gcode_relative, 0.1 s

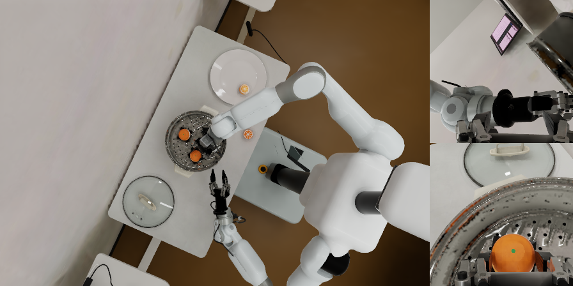R 578 127 197, 17 54 -82, 95 -32 -1, 53. L 452 142 294, 54 -84 10, 60 30 -74, 68. Camera 511 78 1466, 1 -4 -100, -89 -45 1

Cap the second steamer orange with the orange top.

T1 G91 G1 X0.0 Y0.0 Z0.0 A0.0 B0.0 C0.0 S50.5
T2 G91 G1 X0.0 Y0.0 Z0.0 A0.0 B0.0 C0.0 S69.0
